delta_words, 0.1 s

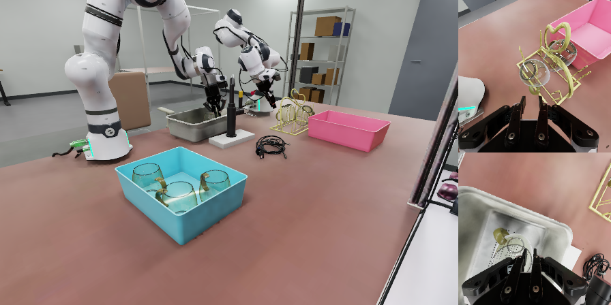R -59 340 1274, 23 97 -7, 92 -24 -30, 18. L 261 303 1373, 49 86 15, 17 7 -98, 30. Camera 429, 0 40 91, 100 -1 0

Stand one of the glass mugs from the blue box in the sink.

R right 1 down 1 near 1 tipaway 0 open 26
